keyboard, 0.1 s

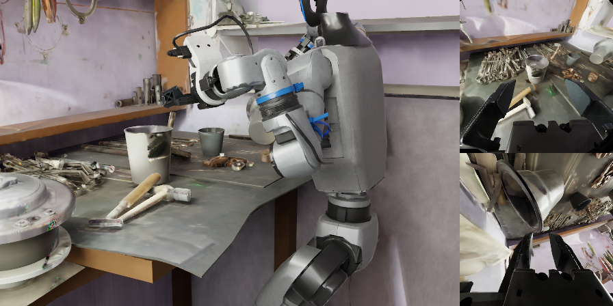R 147 89 1453, -63 77 -2, -34 -30 -89, 27. L -77 82 862, -53 27 81, 83 -7 56, 82. Camera 272, 0 21 98, 100 1 0

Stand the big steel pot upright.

R> a1 f2 x1
